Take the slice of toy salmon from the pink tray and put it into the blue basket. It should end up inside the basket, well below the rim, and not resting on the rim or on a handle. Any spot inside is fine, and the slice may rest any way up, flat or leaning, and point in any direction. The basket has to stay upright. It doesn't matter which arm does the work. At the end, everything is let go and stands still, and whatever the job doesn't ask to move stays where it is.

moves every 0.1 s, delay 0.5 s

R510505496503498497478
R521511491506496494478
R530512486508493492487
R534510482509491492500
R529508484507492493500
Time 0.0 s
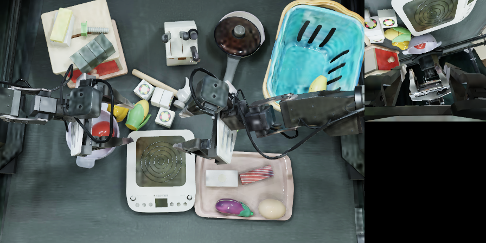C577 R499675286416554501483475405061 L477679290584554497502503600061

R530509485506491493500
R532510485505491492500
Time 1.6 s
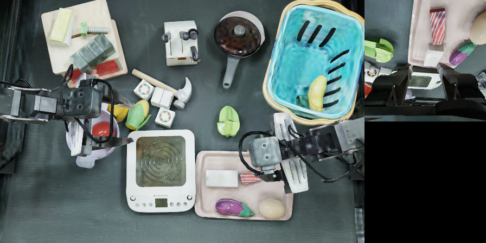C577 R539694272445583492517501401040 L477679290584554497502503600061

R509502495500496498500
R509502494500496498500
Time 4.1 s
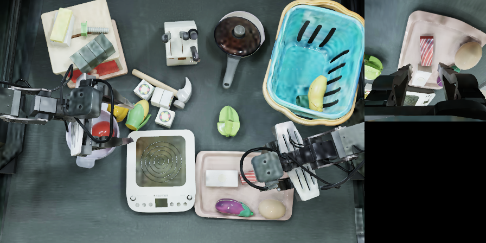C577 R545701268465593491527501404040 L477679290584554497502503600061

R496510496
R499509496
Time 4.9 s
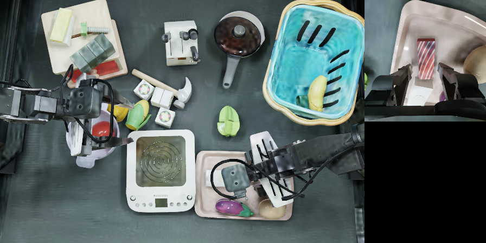C577 R541712267475597494526501404040 L477679290584554497502503600061

R506509499
R507509499
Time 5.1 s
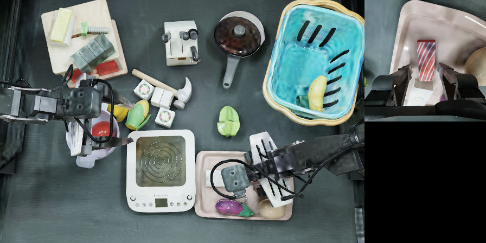C577 R541713267474596494526501404040 L477679290584554497502503600061

R507509499501498498500
R508509499501498497500
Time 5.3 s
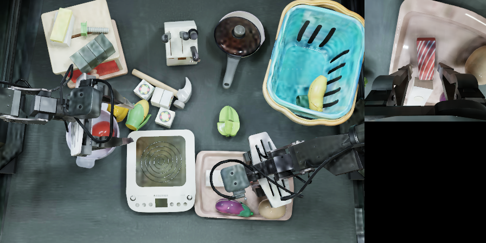C577 R540713266473596493526500404040 L477679290584554497502503600061

R509509499501498497500
R509509499501499497500
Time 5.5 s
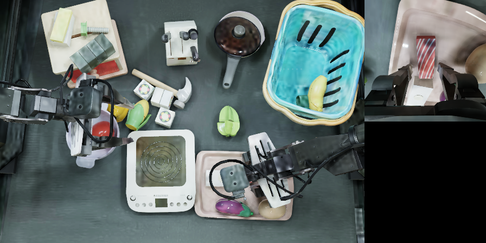C577 R539713266472596493526500403040 L477679290584554497502503600061

R508509499501499497500
R508509499501499497500
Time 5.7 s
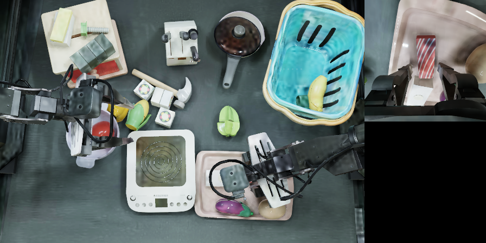C577 R539713266472596493526500403040 L477679290584554497502503600061

R508509499501498497500
R509509499501498497500
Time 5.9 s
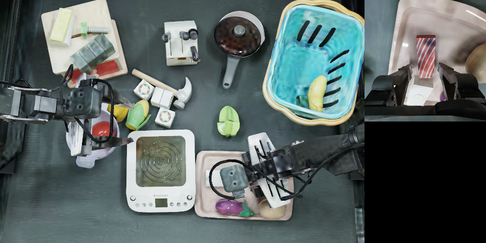C577 R539713266472596493526500403040 L477679290584554497502503600061

R508509499501498497500
R508509499501499497500
R508506499501499497494
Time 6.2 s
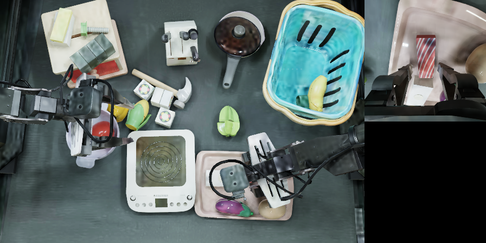C577 R539713266472596493526501403040 L477679290584554497502503600061

R509504499501498497494
R509504500501498497489
R508505501501499497489
R507505501501499497489
R507505502501499497489
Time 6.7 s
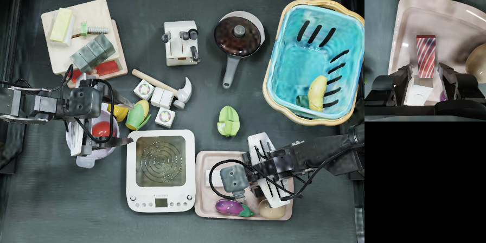C577 R539713266471596493526501404038 L477679290584554497502503600061

R504493501500499499489
R500481501500499502494
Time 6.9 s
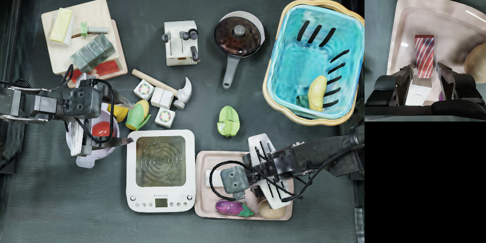C577 R539713265472596493527500404032 L477679290584554497502503600061

R499465500500500502494
R496453498499500503494
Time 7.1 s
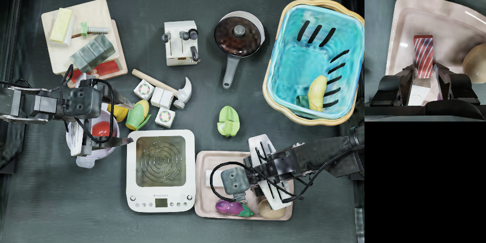C577 R540713265472596493527500404025 L477679290584554497502503600061

R495464498499500502504
R494478498
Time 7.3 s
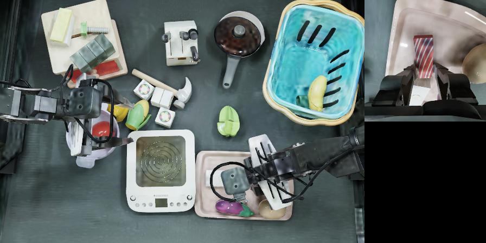C577 R540713265473596493527501404025 L477679290584554497502503600061

R494489498
R494491498499500503500
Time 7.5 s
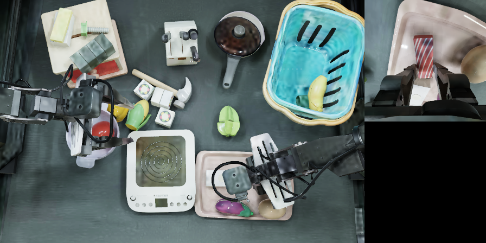C577 R541710266473596493527501404025 L477679290584554497502503600061

R493491498499499503500
R493492497499499503500
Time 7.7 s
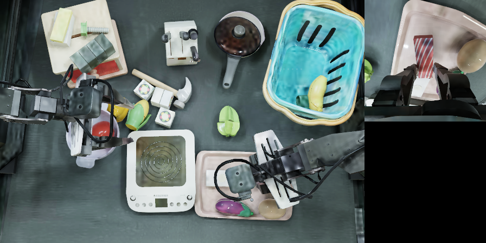C577 R542702266473596493527501404025 L477679290584554497502503600061

R493492498499500503500
R493492498499500503500
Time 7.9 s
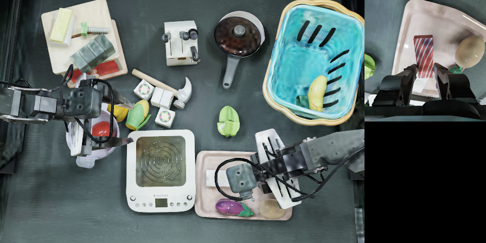C577 R542702266474596493527501404025 L477679290584554497502503600061

R493492498499500503500
R493492498499500503500
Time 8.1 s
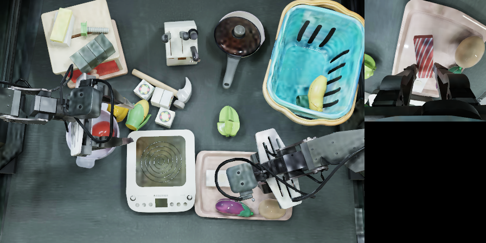C577 R542702266474596493527501404025 L477679290584554497502503600061

R493492497499500503500
R493492498499500503500
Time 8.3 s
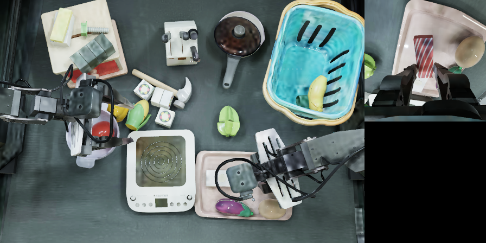C577 R542702266474596493527501404025 L477679290584554497502503600061

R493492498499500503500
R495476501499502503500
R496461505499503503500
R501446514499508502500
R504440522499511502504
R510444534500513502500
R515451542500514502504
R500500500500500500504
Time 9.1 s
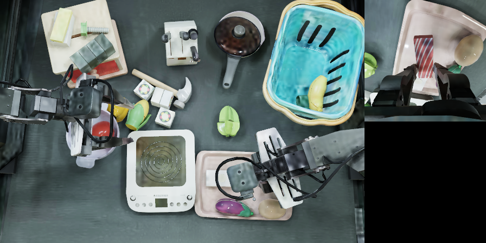C577 R542699266474596494526501404023 L477679290584554497502503600061

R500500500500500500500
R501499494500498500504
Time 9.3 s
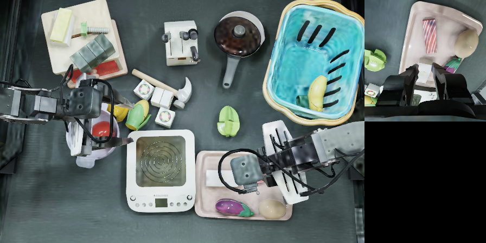C577 R544688270474596495519500402017 L477679290584554497502503600061

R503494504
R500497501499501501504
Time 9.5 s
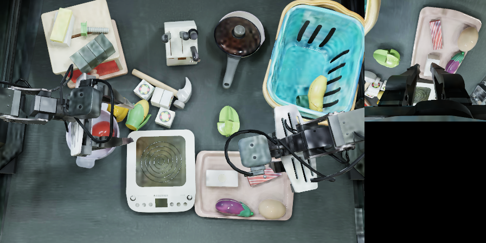C577 R546682276473596497513501401015 L477679290584554497502503600061

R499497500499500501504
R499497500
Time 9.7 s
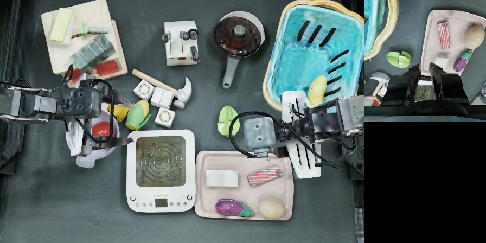C577 R546681277473596498512501401010 L477679290584554497502503600061

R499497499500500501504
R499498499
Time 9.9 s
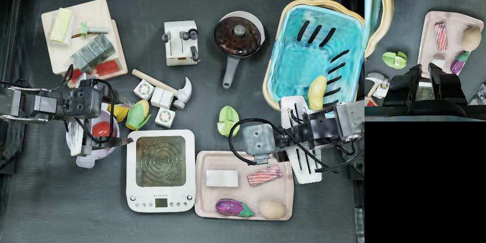C577 R547681277474597498511501401007 L477679290584554497502503600061

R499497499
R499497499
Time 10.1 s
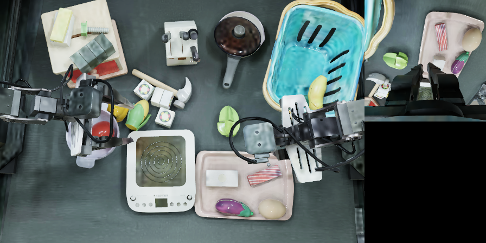C577 R547681278474597498510501401002 L477679290584554497502503600061

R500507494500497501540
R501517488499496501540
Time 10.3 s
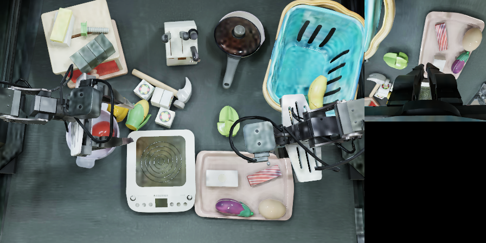C577 R547681278474597498510501401000 L477679290584554497502503600061

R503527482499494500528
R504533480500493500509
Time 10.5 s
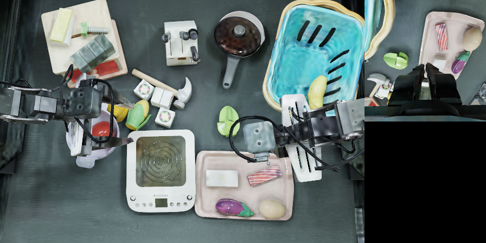C577 R547681278474597498510501401000 L477679290584554497502503600061

R504535479500493500500
R504536479500492500500
R503535481500492500500
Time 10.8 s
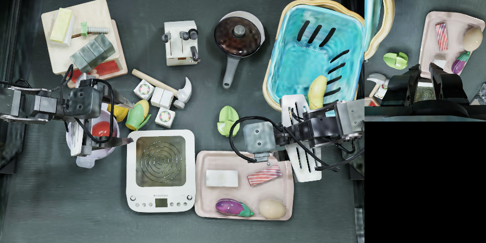C577 R547682277473596498511501401021 L477679290584554497502503600061

R503534484500493500500
R503524489500495500500
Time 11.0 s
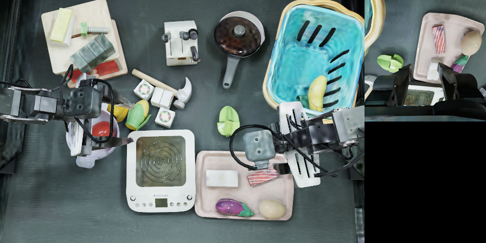C577 R547687275473596497514501401039 L477679290584554497502503600061

R503521494
R503520497
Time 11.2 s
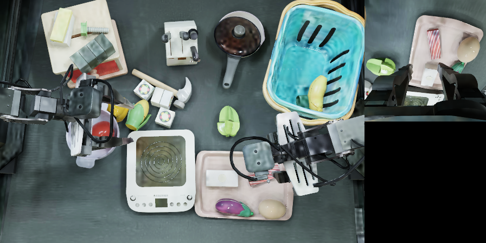C577 R548694271473596496519501402039 L477679290584554497502503600061

R502520497
R502517498
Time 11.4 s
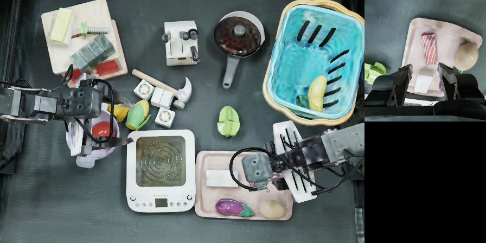C577 R548700268473596495523501403039 L477679290584554497502503600061

R502514498
R503512498
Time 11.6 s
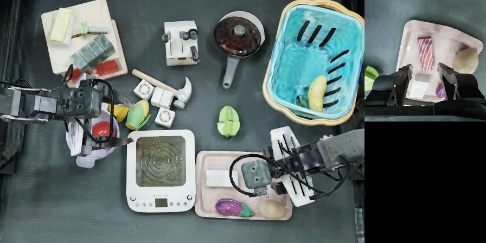C577 R549703267473596494524501403039 L477679290584554497502503600061

R502511498
R502507498
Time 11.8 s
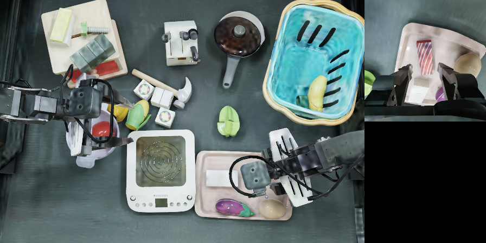C577 R549706267473596494525501403039 L477679290584554497502503600061

R502507498
R502508498
